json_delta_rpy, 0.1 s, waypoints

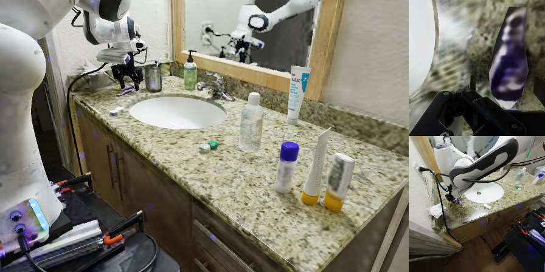R 600 490 16, 13 6 -99, -37 93 1, 71. Camera -92 -580 377, 67 60 -43, 67 -74 2

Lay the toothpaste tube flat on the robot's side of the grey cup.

{"arm": {"position": {"x": -2.1, "y": -0.3, "z": 0.5}, "rotation": {"roll": -0.5, "pitch": -0.1, "yaw": 0.1}}}
